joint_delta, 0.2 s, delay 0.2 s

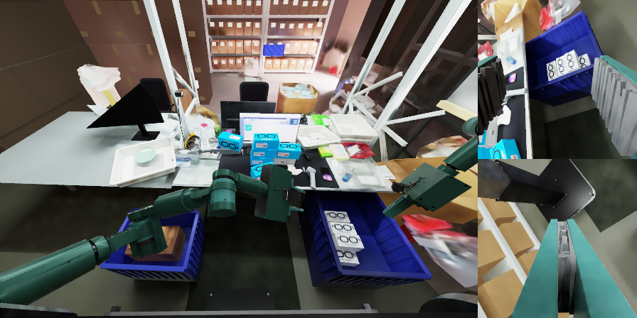R joints -94 27 133 -117 116 128 3, 291 -460 605, -21 43 -88, 69 -57 -45, 0. L joints 33 108 -30 -80 -35 64 23, 343 -199 593, 14 -80 -59, -85 20 -48, 52. Torso joints 273. Base. Camera 56 1 1069, 72 0 -70, -1 -100 0

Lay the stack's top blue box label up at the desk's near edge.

L500500500500500500500498 B520500503
